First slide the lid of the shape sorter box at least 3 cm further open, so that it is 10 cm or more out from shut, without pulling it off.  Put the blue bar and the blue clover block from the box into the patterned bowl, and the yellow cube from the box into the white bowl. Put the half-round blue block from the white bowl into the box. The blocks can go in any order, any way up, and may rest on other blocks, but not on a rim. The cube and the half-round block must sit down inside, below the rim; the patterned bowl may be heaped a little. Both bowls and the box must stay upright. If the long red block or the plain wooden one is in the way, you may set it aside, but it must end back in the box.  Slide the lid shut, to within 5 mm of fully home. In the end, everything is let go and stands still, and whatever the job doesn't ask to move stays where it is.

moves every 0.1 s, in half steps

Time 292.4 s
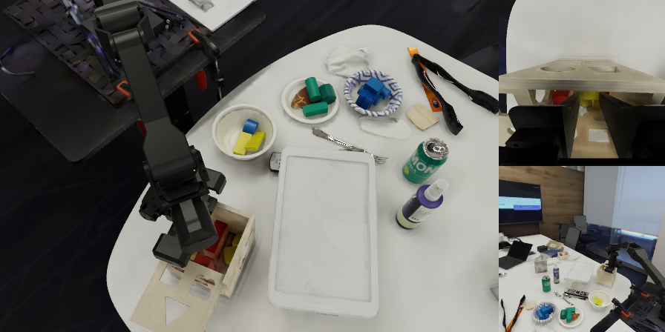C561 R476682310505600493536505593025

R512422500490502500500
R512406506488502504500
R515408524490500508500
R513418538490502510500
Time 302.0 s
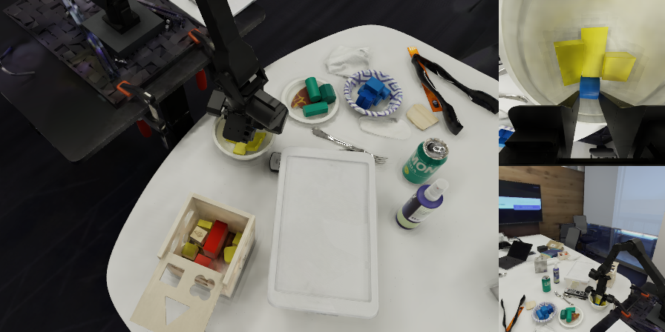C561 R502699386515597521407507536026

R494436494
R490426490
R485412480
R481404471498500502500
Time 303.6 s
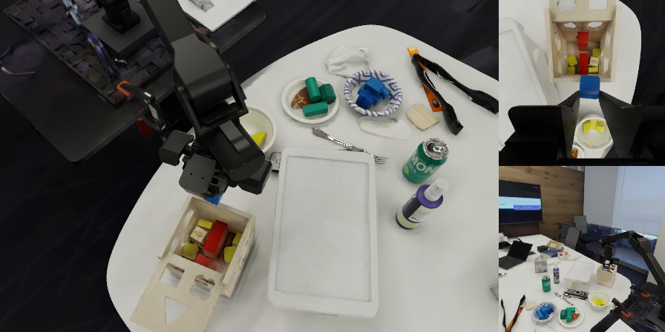C561 R485662321497598482407504536026

R475500401484502506500
R482500429488502506500
R493500468494500504500
R498502494
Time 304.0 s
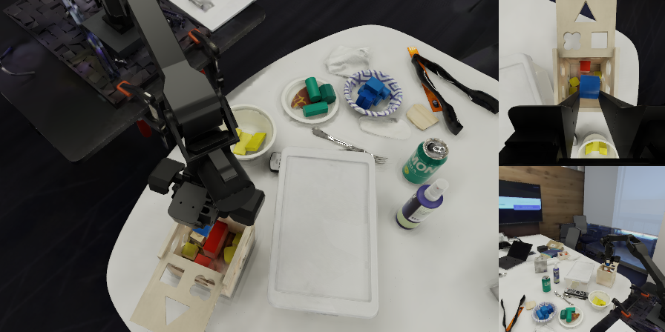C561 R482663309494597475407503536026

hold
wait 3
R500516500
R496532498504500500500
R496558496506500502500
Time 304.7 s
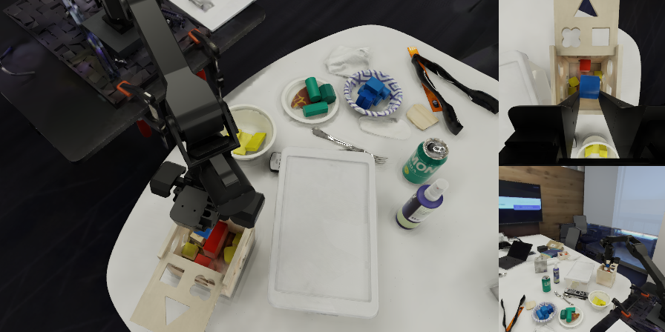C561 R482667309493597476407502536026

R494576496508500504500
R494578496506500504500
R496568496504500502500
R498550498
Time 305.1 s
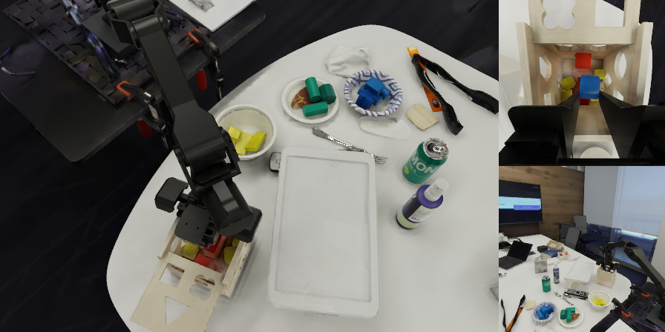C561 R481681309491598480407499536026

R500540498
R500534498502500502500
R502532498
R500520500
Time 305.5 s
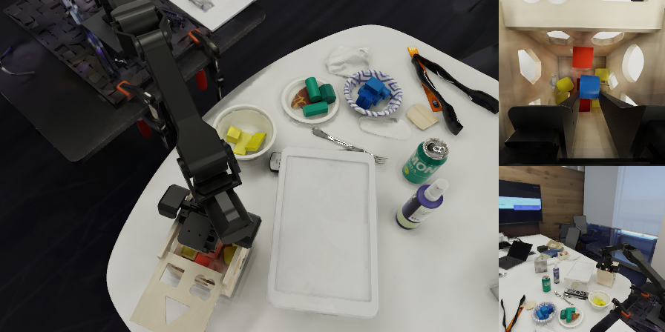C561 R481687309491598481407498536026

R498508500
R498500500500500500514
R500500498500500500513
R502500498500500500509
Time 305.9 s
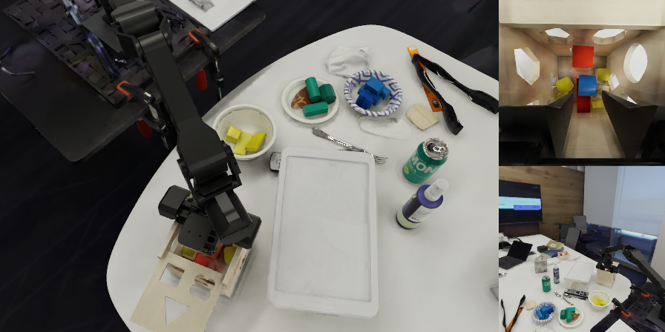C561 R481688309491598481407498536040

hold
hold
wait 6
R498486500
R498474500498500498500
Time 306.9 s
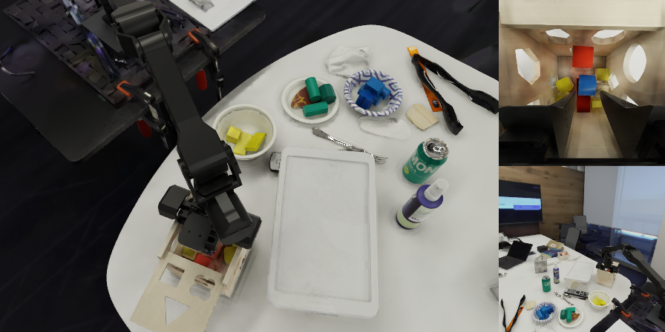C561 R481688309490598481407498536037

R498450496496500498500
R496432492494500498500
R493424474488500496462
R489428462482500494462
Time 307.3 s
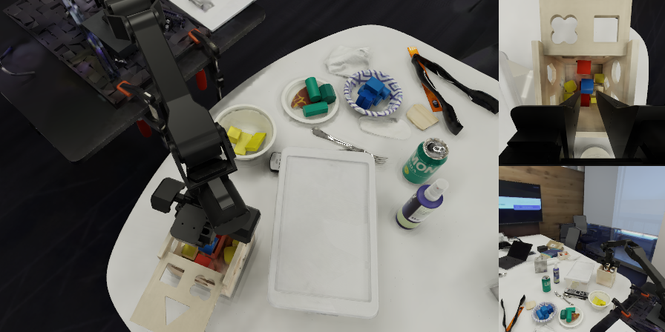C561 R480674305493597475407503536012

R485452446476500495476
R484472440474502499500
R480500435472502505500
R478516435472502507500
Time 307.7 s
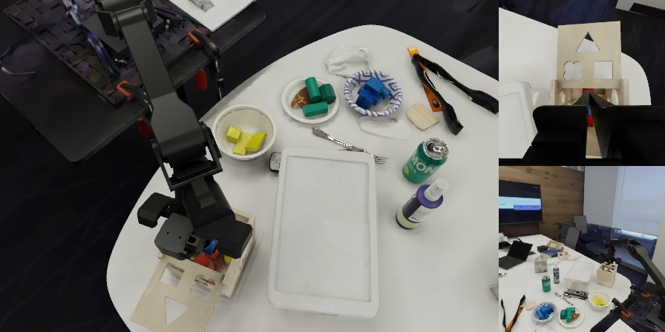C561 R477670293493590458407509535000

R485520460484502506500
R494520484
R500520496
R502524500
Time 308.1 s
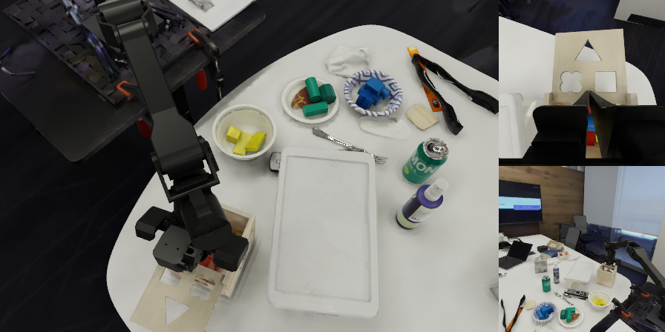C561 R475674289491588453407509535000

R502512500
R500508502
R500506502
R500508502
R500506502
R500508504
R500506502
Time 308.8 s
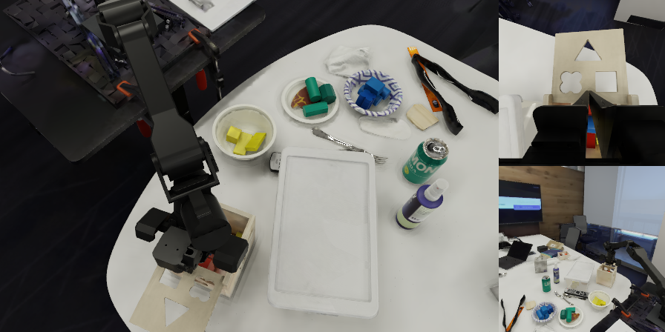C561 R475674288491588453407509536000

R500506502
hold
R500504502
R500506502
R500506502
R500504502
R500504502
R507506522510498498500
R517508542520498495500
R523506553524498493500
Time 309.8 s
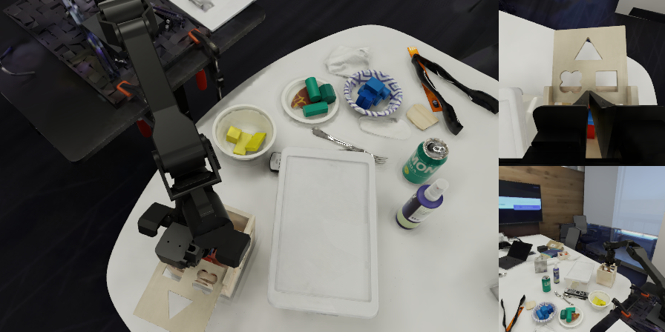C561 R476674291492590457407509536000

R523506555524498495500
R521506553522498495500
R521508555522498493500
R521506555524498493500
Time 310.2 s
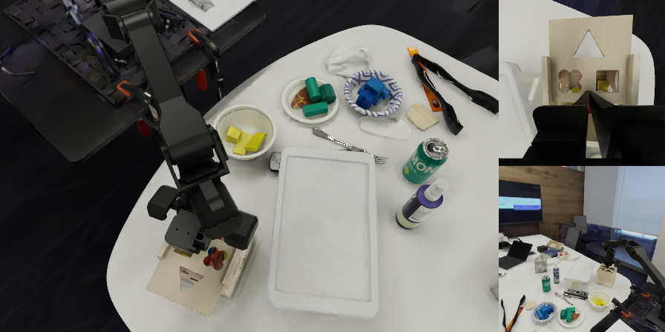C561 R481675303497596473407508536000

R521504553524498493500
R523504553522496493500
R519506555524498493500
R515504536516498494500
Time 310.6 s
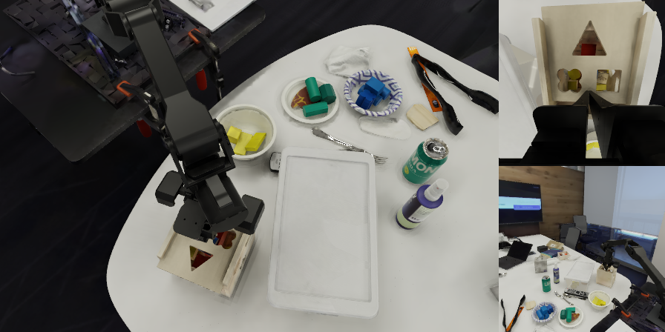C561 R484675312502599486407507536000

R507502520510498494500
R504502512506498496500
R502502510506500496500
R502502506
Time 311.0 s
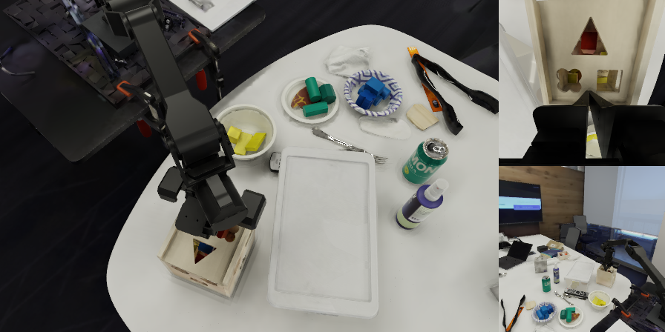C561 R486675316506600493407508536000

R502502504
hold
hold
hold
R498480500498500500500
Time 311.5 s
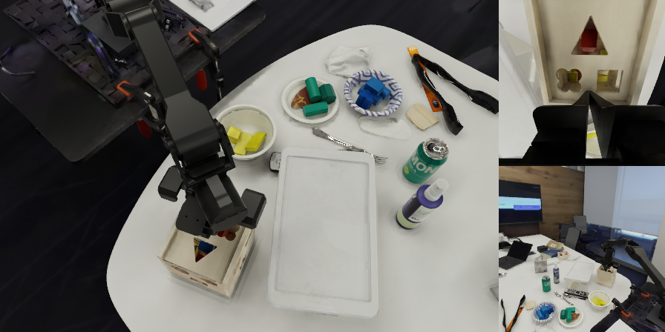C561 R486675316506600494407508536000

R498458500496500498500
R506432508492500502540
R514416514488502506540
R515410520486502510540
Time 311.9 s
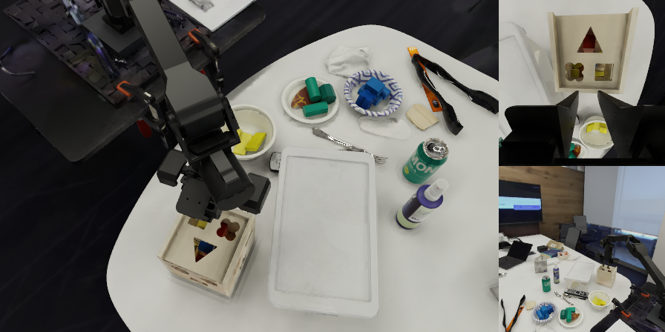C561 R487663318503599489407507535039

R515410522486502510540
R510444514490502506538
R504476504496502502527
R498498498500500500506
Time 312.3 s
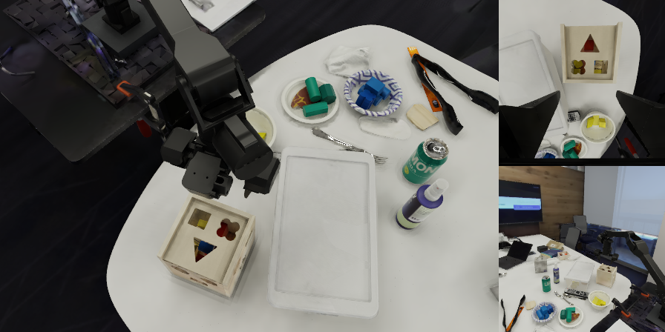C561 R489654321499599484407505536087

R500496498
R502494498
R502494500
R500494498
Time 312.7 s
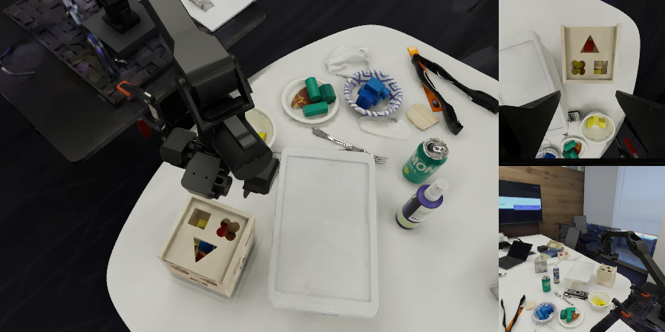C561 R489654321499599484407505536086

hold
hold
hold
hold
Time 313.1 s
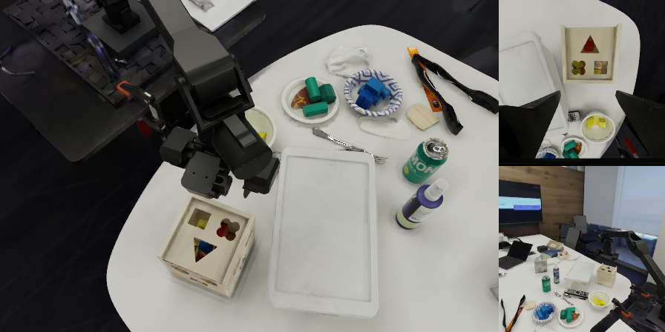C561 R489653320499599484407505536086

hold
hold
hold
hold
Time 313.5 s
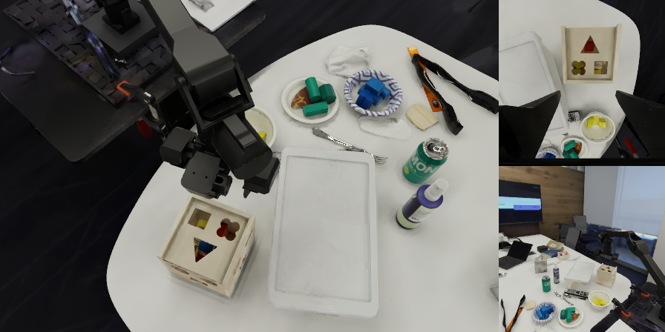C561 R489653320499599484407505536086

hold
hold
hold
hold
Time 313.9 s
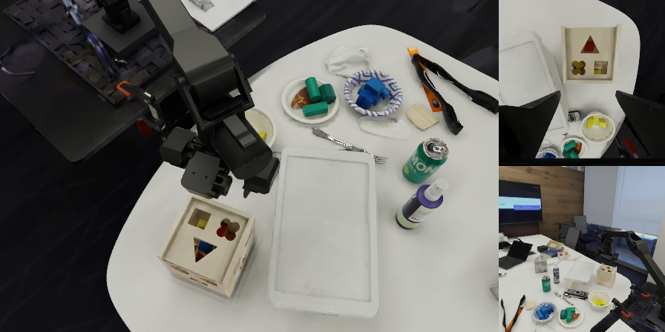C561 R489653320499599484407505536086

hold
hold
hold
hold
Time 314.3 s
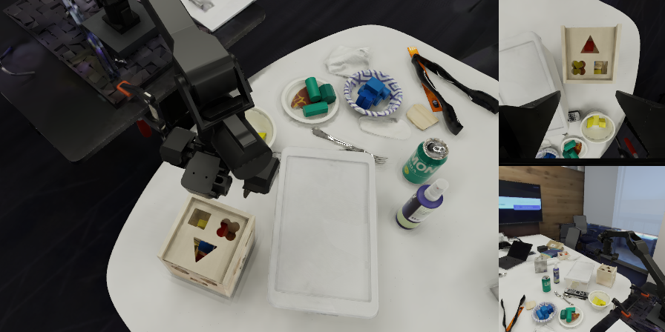C561 R489653320499599484407505536086

done
